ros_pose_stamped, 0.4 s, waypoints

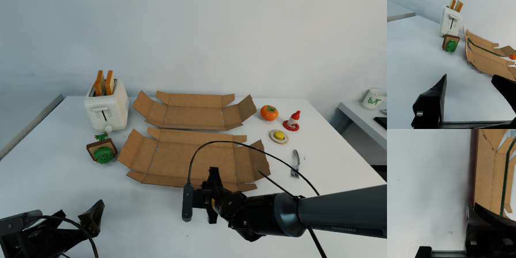R 264 -17 28, 63 21 -75, 78 -6 63, 9. L 168 291 103, 90 -3 -44, 11 -95 29, 100. Camera 15 32 512, 73 -2 -68, -1 -100 2
right_pose: {position: {x: 0.2635, y: -0.0168, z: 0.0283}, orientation: {x: 0.655, y: 0.668, z: 0.314, w: 0.160}}
right_gripper: {position: 0.0086}
left_pose: {position: {x: 0.1680, y: 0.2912, z: 0.1028}, orientation: {x: 0.840, y: 0.125, z: 0.519, w: 0.097}}
left_gripper: {position: 0.0998}

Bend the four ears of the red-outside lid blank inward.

right_pose: {position: {x: 0.2619, y: -0.0194, z: 0.0200}, orientation: {x: 0.661, y: 0.668, z: 0.304, w: 0.158}}
right_gripper: {position: 0.0000}
